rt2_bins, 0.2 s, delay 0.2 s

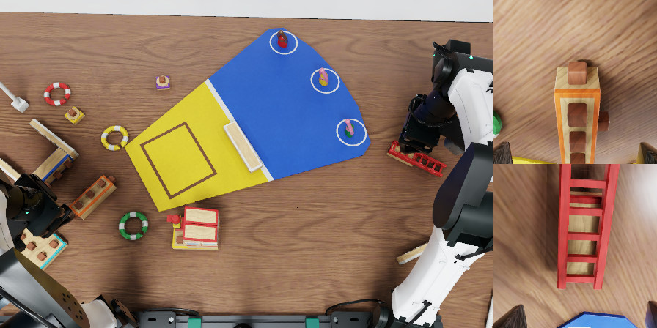R 390 -336 76, -3 2 -100, -92 39 4, 59. L 224 381 91, 19 -17 -97, 66 75 0, 58. Camera 15 40 893, 36 -3 -93, 0 -100 3

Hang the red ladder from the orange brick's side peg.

0 128 128 128 128 128 129 104 128 128 128 128 128 129 103
